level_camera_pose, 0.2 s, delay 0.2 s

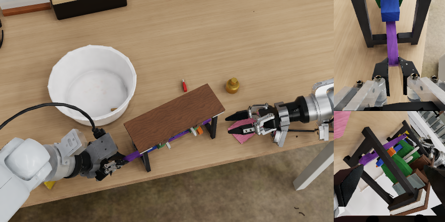R 157 940 434, -97 22 -13, -5 -66 -75, 79. L -105 972 353, 57 76 30, 48 -1 -88, 14. Camera 1010, 0 89 45, 100 0 0
R539735358403522487495434425079 L474743338557576530548499412014

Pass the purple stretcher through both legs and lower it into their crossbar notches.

R539735358403521487495434425080 L476743340557576531548499412000
